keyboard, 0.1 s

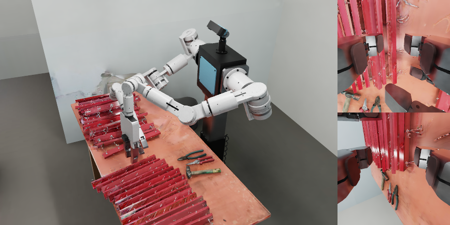R -152 1207 1367, 40 54 -74, -24 84 49, 101. L -216 1208 1293, -1 99 -11, -51 8 86, 56. Camera 1298, 0 56 83, 100 0 0

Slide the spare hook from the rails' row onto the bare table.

R> x1 L> z2
